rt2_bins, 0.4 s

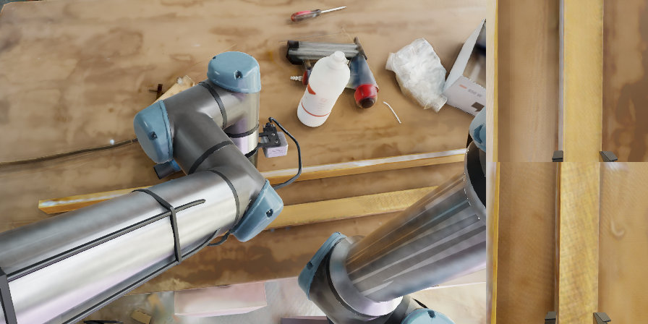R 321 -584 75, -35 -3 -94, -94 -7 35, 30. L 286 -42 74, -35 -3 -94, -93 -7 35, 30. Camera 76 5 755, 40 -9 -91, -9 -99 6

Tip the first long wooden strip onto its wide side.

0 157 136 137 131 91 127 121 162 80 137 132 89 127 122
